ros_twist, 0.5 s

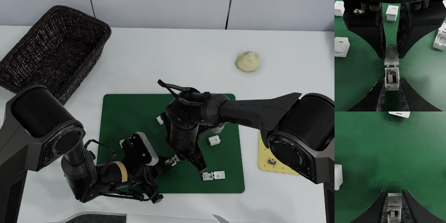R 248 -28 32, 1 1 -100, -85 -53 -2, 16. L 223 14 21, 41 -71 -57, -87 -49 -1, 15. Camera -120 -2 866, 50 1 -86, 1 -100 -1

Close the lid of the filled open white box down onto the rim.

right_twist: {linear: {x: -0.013, y: 0.021, z: 0.027}, angular: {x: 0.00, y: 0.00, z: 0.00}}
right_gripper: {position: 0.015}
left_twist: {linear: {x: 0.000, y: 0.001, z: 0.000}, angular: {x: 0.00, y: 0.00, z: 0.00}}
left_gripper: {position: 0.012}
